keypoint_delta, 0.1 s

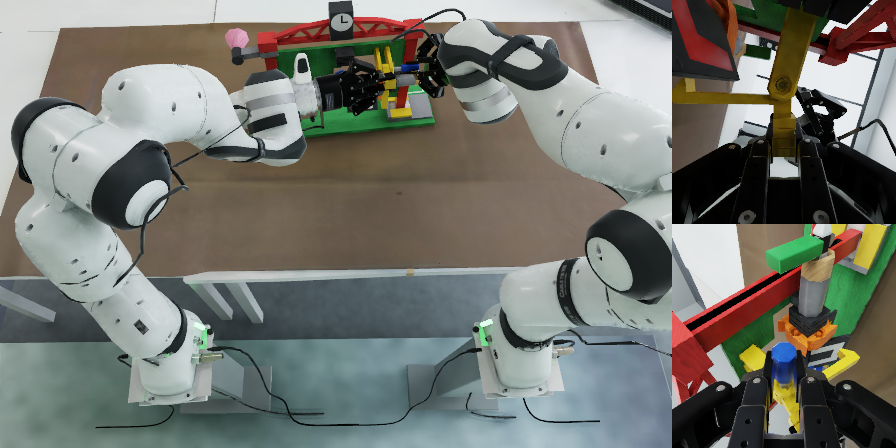R 167 837 777, -56 63 54, 8 69 -72, 18. L 110 828 728, 96 4 27, -3 -96 27, 21. Camera 1089, -1 91 42, 100 1 0

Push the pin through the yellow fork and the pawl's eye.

R488498499500510487497486512 L500500500501520495499480506
